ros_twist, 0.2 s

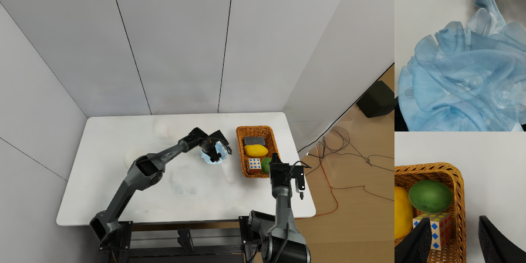R 186 -398 165, 30 -31 -90, -95 2 -32, 44. L 355 -140 71, 16 -29 -94, -87 -49 0, 88. Camera -132 -49 1020, 54 -2 -84, -4 -100 -1

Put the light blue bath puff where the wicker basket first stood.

right_twist: {linear: {x: 0.000, y: 0.000, z: 0.000}, angular: {x: 0.00, y: 0.00, z: 0.00}}
right_gripper: {position: 0.044}
left_twist: {linear: {x: 0.005, y: 0.006, z: 0.013}, angular: {x: 0.00, y: 0.00, z: 0.01}}
left_gripper: {position: 0.048}
